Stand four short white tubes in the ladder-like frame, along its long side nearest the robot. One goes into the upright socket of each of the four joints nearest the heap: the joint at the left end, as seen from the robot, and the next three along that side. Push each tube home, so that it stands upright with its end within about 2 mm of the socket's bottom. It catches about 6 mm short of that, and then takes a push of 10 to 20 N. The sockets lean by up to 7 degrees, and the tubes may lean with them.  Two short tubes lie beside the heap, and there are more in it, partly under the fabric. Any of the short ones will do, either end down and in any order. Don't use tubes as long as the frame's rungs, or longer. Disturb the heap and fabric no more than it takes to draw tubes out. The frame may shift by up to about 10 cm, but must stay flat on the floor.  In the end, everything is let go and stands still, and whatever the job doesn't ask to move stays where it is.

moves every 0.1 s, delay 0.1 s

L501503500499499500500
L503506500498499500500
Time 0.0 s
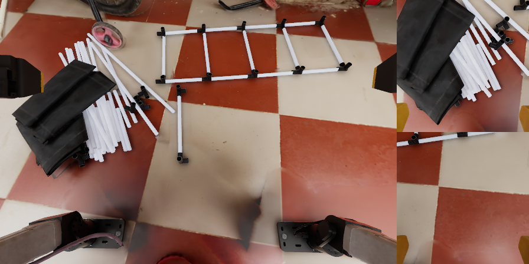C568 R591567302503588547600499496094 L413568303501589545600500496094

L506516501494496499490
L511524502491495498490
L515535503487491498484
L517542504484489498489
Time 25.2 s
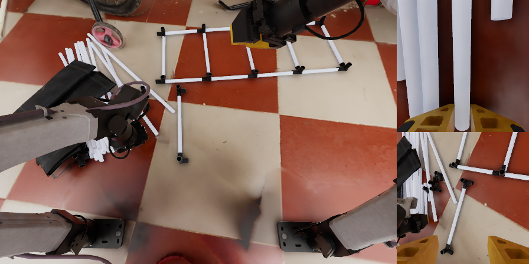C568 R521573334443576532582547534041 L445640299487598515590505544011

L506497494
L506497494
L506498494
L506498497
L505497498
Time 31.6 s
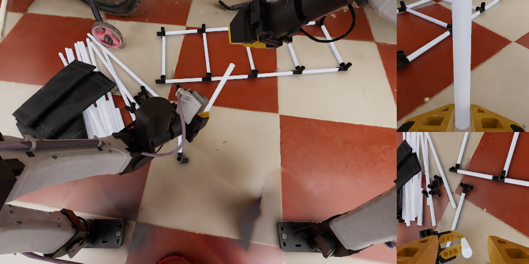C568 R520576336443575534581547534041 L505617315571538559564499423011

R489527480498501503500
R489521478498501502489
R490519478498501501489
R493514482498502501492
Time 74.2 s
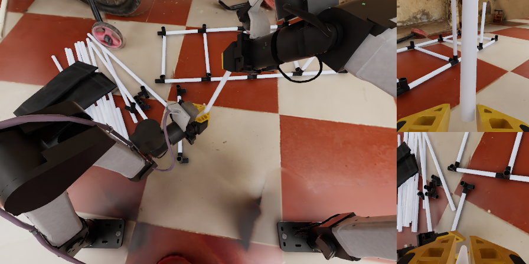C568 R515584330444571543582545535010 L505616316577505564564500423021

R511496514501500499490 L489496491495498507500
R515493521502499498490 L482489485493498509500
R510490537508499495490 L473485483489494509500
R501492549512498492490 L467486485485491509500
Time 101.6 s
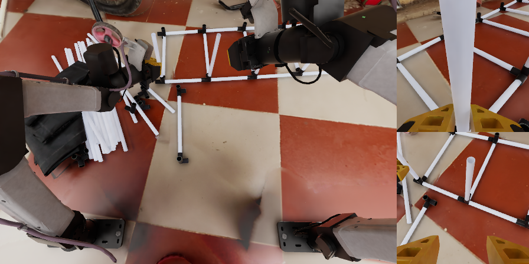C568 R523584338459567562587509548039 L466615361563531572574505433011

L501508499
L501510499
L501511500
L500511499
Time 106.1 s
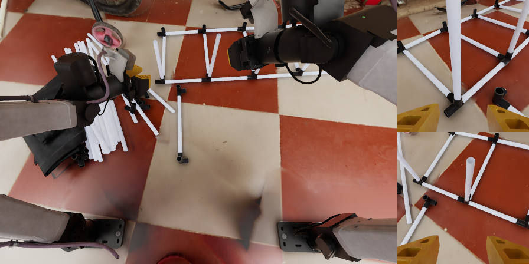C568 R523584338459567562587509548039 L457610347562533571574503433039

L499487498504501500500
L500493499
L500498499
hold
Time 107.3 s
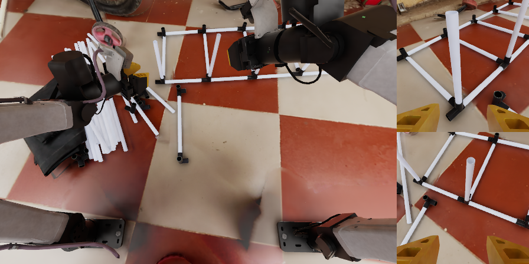C568 R523584338459567562587509548039 L457607346563531571573506432039

hold
hold
hold
hold
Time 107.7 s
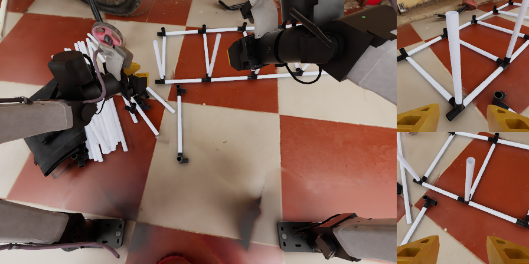C568 R523584338459567562587509548039 L457607346563531571573506432039

done
